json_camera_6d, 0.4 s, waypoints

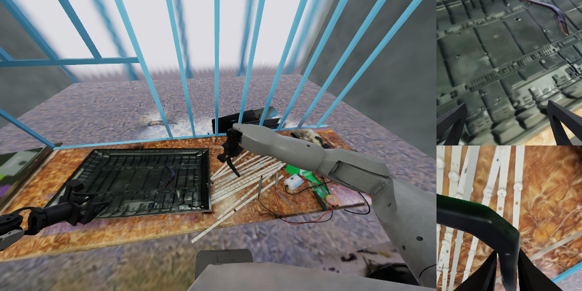R 76 59 725, -2 56 83, -74 -56 37, 22. L -492 227 502, 24 6 97, 93 28 -25, 88. Base. Head 0 49. Camera 695, 1 -66 -75
{"right": {"position": [0.076, 0.059, 0.725], "rotation": [-0.669, 0.608, -0.426, -0.743, -0.560, 0.367], "gripper": 0.022}, "left": {"position": [-0.492, 0.227, 0.502], "rotation": [0.284, -0.959, -0.009, 0.929, 0.277, -0.247], "gripper": 0.088}, "base": [0.000, 0.000, 0.000], "head": [0.000, 0.852]}

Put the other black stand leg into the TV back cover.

{"right": {"position": [-0.075, 0.064, 0.713], "rotation": [-0.648, 0.565, -0.511, -0.760, -0.517, 0.394], "gripper": 0.000}, "left": {"position": [-0.492, 0.227, 0.502], "rotation": [0.284, -0.959, -0.009, 0.929, 0.277, -0.247], "gripper": 0.089}, "base": [0.000, 0.000, 0.000], "head": [0.000, 0.853]}
